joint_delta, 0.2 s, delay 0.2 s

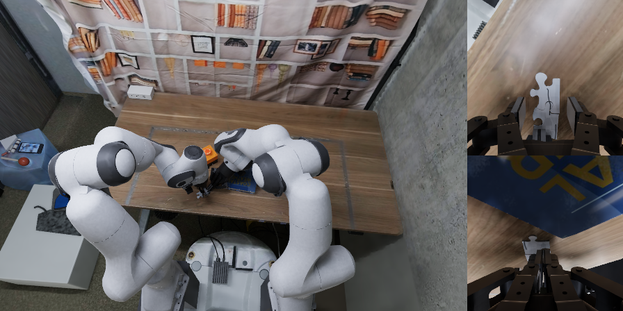R joints 18 35 9 -119 54 128 -8, 402 109 26, -43 58 -69, -81 -58 2, 1. L joints 53 24 -57 -152 55 156 135, 381 150 32, 0 -1 -100, 80 60 0, 42. Camera -168 -22 1219, 54 3 -84, 6 -100 1

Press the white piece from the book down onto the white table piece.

R501511500510502512497499 L500497499499500498500499
